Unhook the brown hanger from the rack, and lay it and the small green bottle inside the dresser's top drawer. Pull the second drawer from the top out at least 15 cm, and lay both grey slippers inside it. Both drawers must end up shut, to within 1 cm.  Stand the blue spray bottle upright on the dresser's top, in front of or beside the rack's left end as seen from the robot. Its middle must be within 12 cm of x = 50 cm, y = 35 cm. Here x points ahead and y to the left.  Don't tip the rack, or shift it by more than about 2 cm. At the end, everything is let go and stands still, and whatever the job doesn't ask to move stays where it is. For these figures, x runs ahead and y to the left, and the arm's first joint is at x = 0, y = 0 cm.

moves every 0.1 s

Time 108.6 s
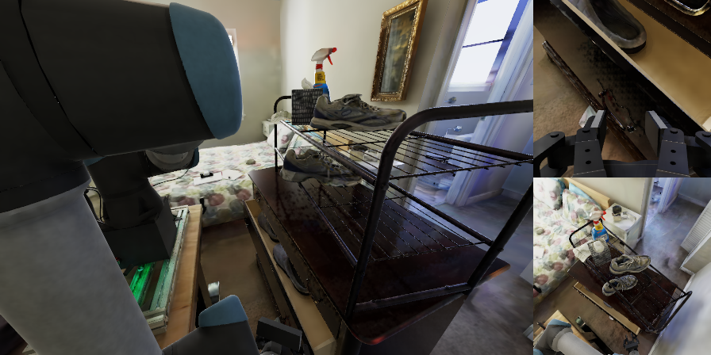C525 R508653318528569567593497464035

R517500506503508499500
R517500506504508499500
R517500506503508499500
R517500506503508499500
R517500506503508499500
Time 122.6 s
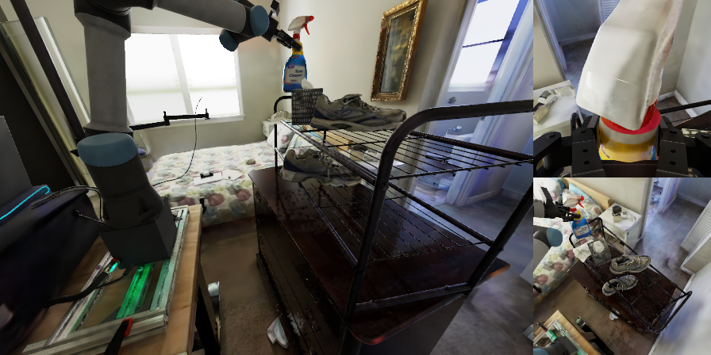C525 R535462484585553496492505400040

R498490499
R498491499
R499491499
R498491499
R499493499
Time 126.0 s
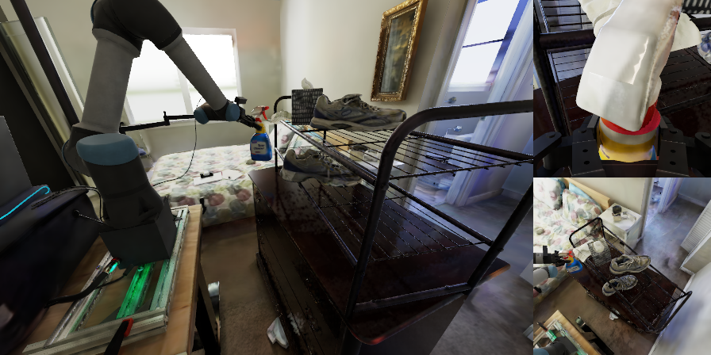C525 R491542486583549473473493404040

R499563480508508499490
R499529490504504500490
R500509498
R501503500
hold
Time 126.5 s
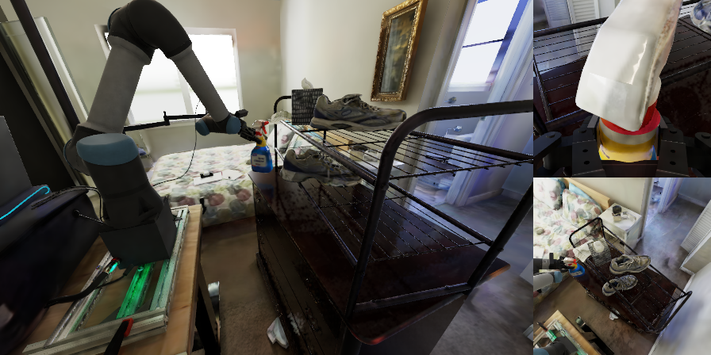C525 R491558481581550470466500406039

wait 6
R503505501
R505510502
R507514502
R507515503
R508515503
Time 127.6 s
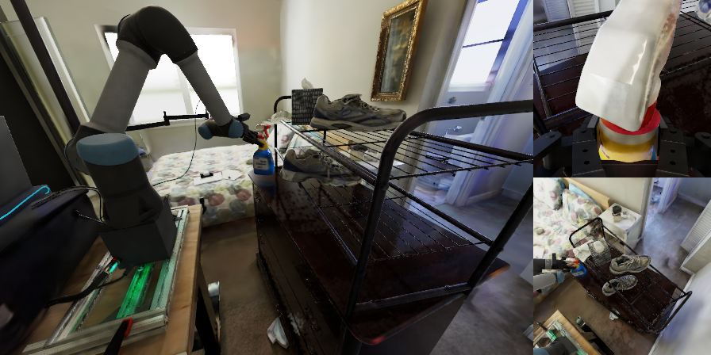C525 R494563482581550470466500406039

R508515503
R506511502
R503509501
R501507500
R500507500
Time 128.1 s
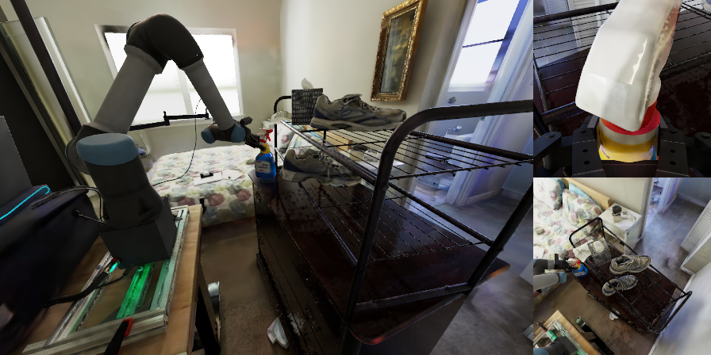C525 R495568482581550470466500406039

R500507500
R500504500
hold
R500500500500500500525
R500500500500500500525
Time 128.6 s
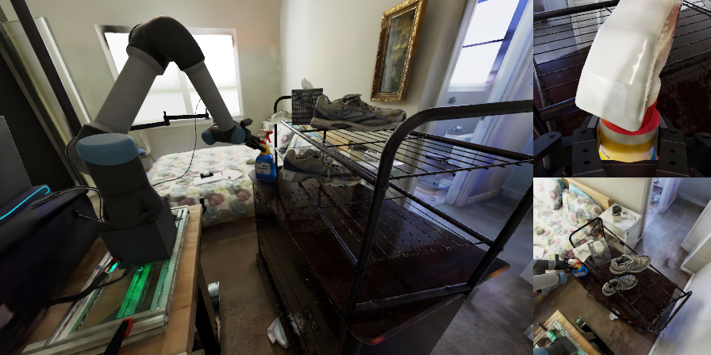C525 R495569482581551470466500406042

R500500500500500500525
R500500500500500500520
R485490505500500500506
R471480510
R460472513
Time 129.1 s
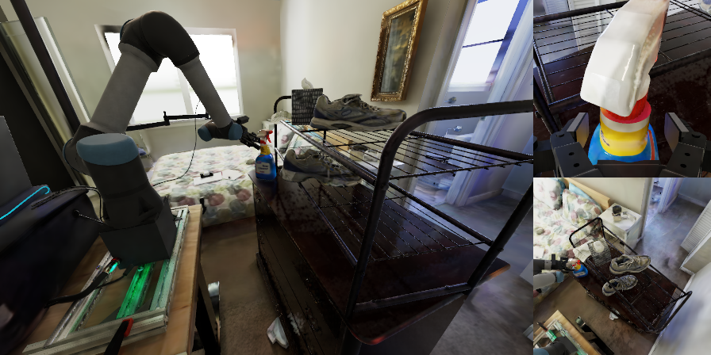C525 R491566484581550470465500406065

R460472512
R459472512
R459472513
R474482508
R489491504
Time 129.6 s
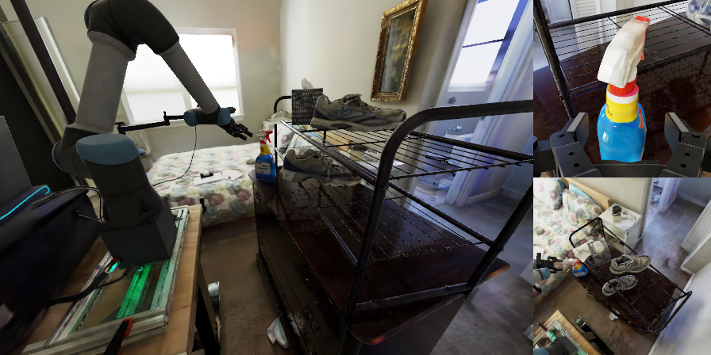C525 R474554490581550470465500406065

hold
hold
hold
hold
hold
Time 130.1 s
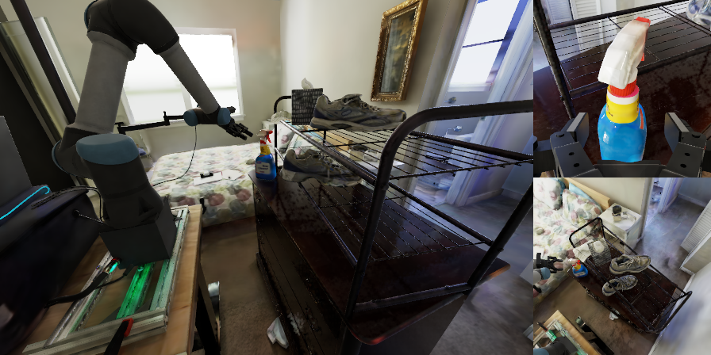C525 R474554490581550470465500406065

hold
hold
hold
hold
hold
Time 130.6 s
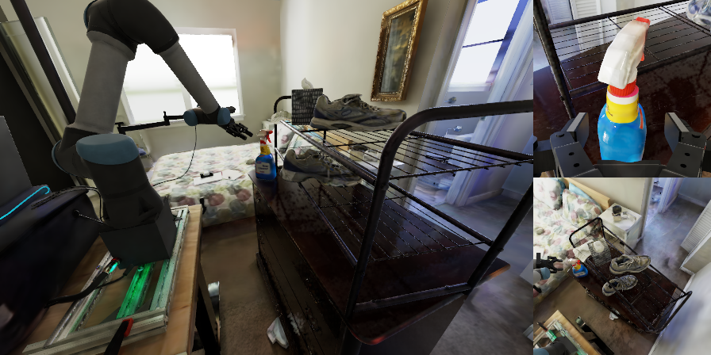C525 R474554490581550470466500406065

hold
hold
hold
hold
hold
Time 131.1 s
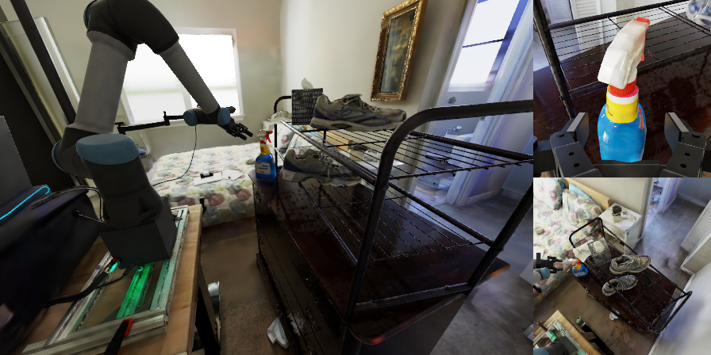C525 R474554490581550470466500406065

done
